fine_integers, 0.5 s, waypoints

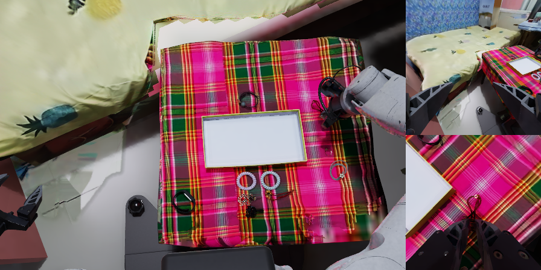R 435 -373 44, 14 13 -98, 69 -72 0, 13. L 256 403 261, 75 -33 -57, -38 -92 3, 79. Camera 86 14 1169, 27 -2 -96, -8 -100 0
43514,-37260,4401,-28363,-11434,-2804,1324,25625,40323,26106,25662,-4900,13338,7880

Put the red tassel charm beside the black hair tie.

45169,-34953,5912,-28364,-11372,-2979,0,25626,40323,26106,25662,-4900,13338,7880
